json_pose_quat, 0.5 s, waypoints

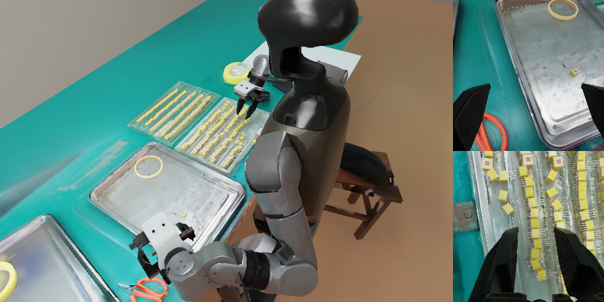R 243 -219 76, 12 50 -86, 99 -13 6, 31. L 165 277 132, 76 -31 -58, -34 -94 5, 82. Camera -101 438 714, 35 -57 -74, -85 -53 0
{"right": {"position": [0.243, -0.219, 0.076], "rotation": [0.154, -0.720, -0.639, -0.220], "gripper": 0.031}, "left": {"position": [0.165, 0.277, 0.132], "rotation": [0.101, 0.876, -0.144, 0.449], "gripper": 0.082}}

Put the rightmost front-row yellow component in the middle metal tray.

{"right": {"position": [0.226, -0.201, 0.060], "rotation": [0.163, -0.555, -0.812, -0.083], "gripper": 0.030}}
